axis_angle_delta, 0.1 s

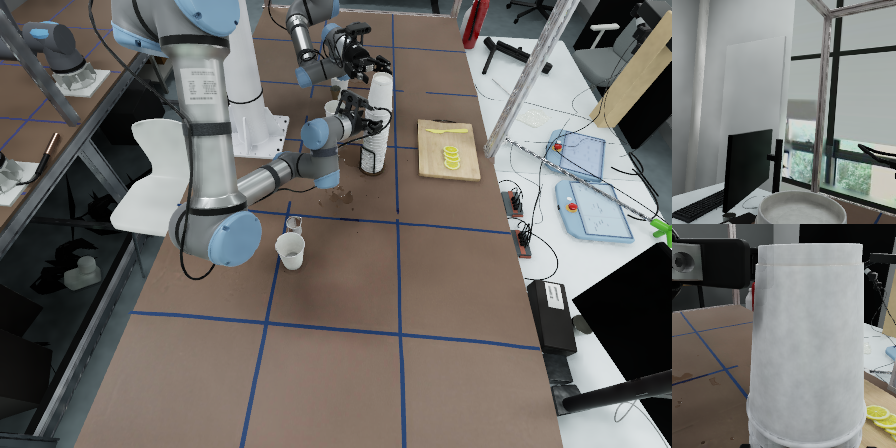R 470 -171 270, 54 76 -38, 81 -58 0, 77. L 484 -121 383, 56 -83 1, -83 -56 8, 88. Camera 409 -1123 1010, -3 57 -82, 100 7 2

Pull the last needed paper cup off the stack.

right position: 0.4 0.4 -0.4; rotation: 0.30 0.43 -0.85 0.2; gripper: 7.7
left position: 0.6 -0.9 0.0; rotation: -0.89 0.31 -0.32 0.1; gripper: 8.7
